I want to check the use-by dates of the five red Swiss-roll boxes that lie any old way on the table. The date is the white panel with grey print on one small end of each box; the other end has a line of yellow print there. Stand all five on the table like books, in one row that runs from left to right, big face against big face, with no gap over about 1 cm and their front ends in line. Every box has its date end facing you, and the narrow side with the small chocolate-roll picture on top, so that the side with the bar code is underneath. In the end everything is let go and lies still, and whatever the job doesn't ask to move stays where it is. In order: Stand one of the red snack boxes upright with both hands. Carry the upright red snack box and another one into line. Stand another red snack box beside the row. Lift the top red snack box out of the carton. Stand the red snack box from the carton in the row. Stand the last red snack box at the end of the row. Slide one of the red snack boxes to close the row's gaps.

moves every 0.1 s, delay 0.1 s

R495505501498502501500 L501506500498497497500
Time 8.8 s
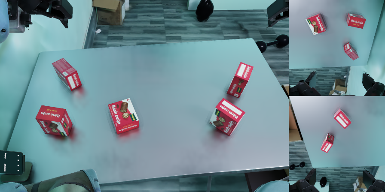C552 R591591370501588548400502499088 L444589368498588548400499498088

R491510501496504502500 L502512500496495495500
R478524504489509505493 L505528501491487488493
R469533505485512507493 L507539502487482483493
R456546508479518509486 L509555502481473477486
R451551508477520509493 L510561502477470475493
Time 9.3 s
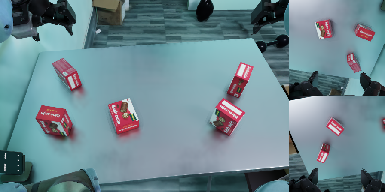C552 R580602372499595532401495514080 L447602369508594534404517476080

R447555509474523508486 L512567502474467476486
R447555508474523506493 L512566502472467478493
R447555508474524503486 L512566501470467482485
R447555508474523502493 L511566501469467483492
R447555509473523500486 L512566502467467486485
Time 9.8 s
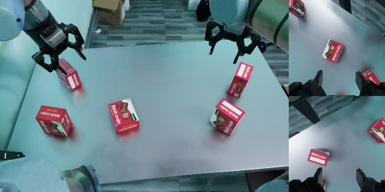C552 R556628376495600492414500551060 L452632370531595501440520423058

R447555509473523498492 L512565502466468488492
R447555509473523495486 L512565502464469491485
R447555508473522494492 L512565501463471493493
R447555508473521493486 L511565502461472495486
R447554509473520491492 L511564503460473497492
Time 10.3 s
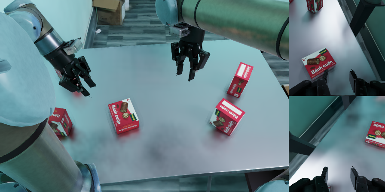C552 R532653379491588453438533571046 L458662370551580470484474405043

R447554509472519489486 L511563503459475500485
R447554509472518488492 L511564502458477501492
R448554508473516487486 L510557502461482503487
R449554508473515485493 L509550502465485503495
R457554507477511487490 L506534502476491503493
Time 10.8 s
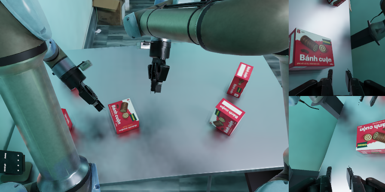C552 R508678383489562422468572562025 L462689371564554446514422438022

R465554506481509489500 L505523502484494502500
R480542503489504494495 L502510501494497501500
R488530502494503496500 L501504501497499500500
R496514500
R498507501
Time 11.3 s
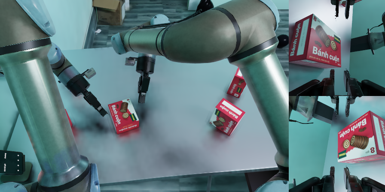C552 R498695385487548413481585550020 L463695372567547443518415451020

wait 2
R498504499 L500504500
R497508498 L500507499
R497517498 L500517499
R498525497 L500524499
R497530497 L502529500
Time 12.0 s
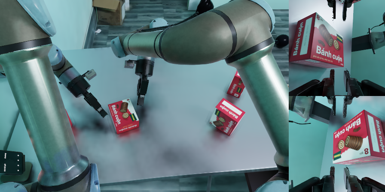C552 R498700385487548413481585550020 L463700372567548443518415451020

R495529497 L504528501
R492521496 L509520503
R489514495 L511513504
R490506496 L510505504
R492503497 L507503503
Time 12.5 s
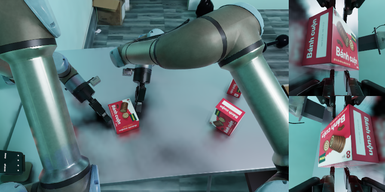C552 R494709383487548413481585550020 L467709372567547442518415451020

R495501498 L504500503
R496501499 L503500502
R497501499 L502500502
R498500499 L502500501
R498500499
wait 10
R500498499502500501500 L503498501503500501500
R501496499504500501500 L505496501505500502500
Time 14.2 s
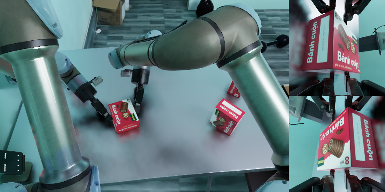C552 R493709383487549413481584550020 L468709373566548443518415450020

R506490499510500504500 L510490501510500504500
R510486500514500505500 L513486501514499505500
R516480500521500508500 L520481501521499507500
R519478501524500509500 L522479502525500508500
R522480500528500511500 L526481502528500510500
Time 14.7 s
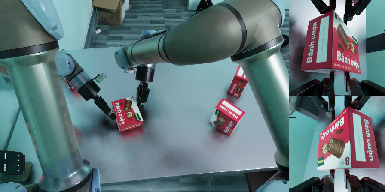C552 R499703382483567428474567569020 L474703373561567457526433431020

R522484501529500512500 L526485502529500510500
R523488500529501512500 L526489501530499511500
R522489501529500512500 L526489501530500510500
R522492500529500511500 L526491501529500510500
R523493501530500511500 L526493502529500510500
